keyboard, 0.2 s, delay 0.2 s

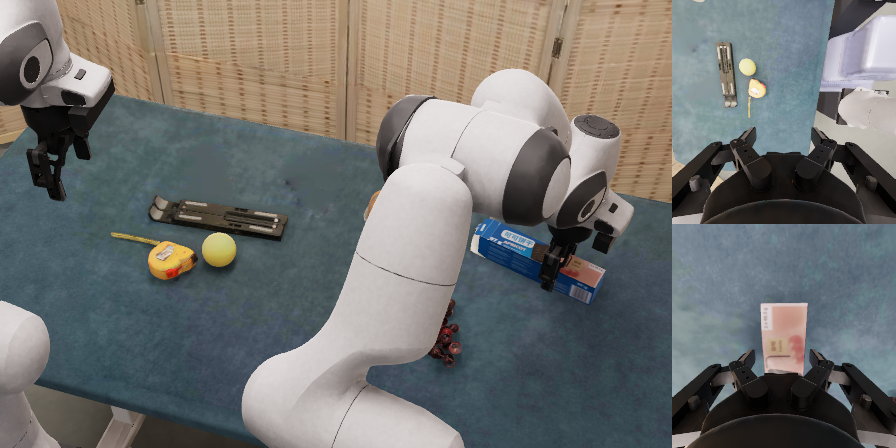R 390 1173 1018, 0 100 0, -55 0 -83, 85. L -389 885 953, 2 100 -2, -21 -2 -98, 85. Camera 1194, 0 72 69, 100 0 0

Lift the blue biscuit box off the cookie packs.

R> f1 w1 x4
